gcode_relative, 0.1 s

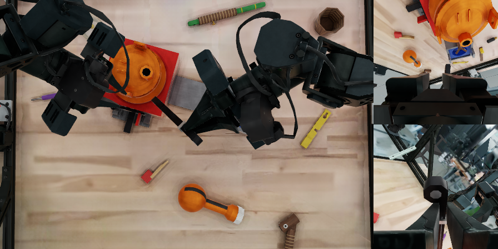R 16 -2 292, -50 83 -24, 55 52 66, 7. L 71 132 237, -30 -60 -74, 83 -54 10, 21. Camera -4 4 865, 4 1 -100, -1 -100 -1

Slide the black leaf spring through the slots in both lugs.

T1 G91 G1 X21.9 Y3.8 Z7.3 A-4.2 B7.5 C-4.5 S0.0
T2 G91 G1 X3.2 Y18.7 Z-7.0 A0.6 B-4.3 C5.3 S22.1
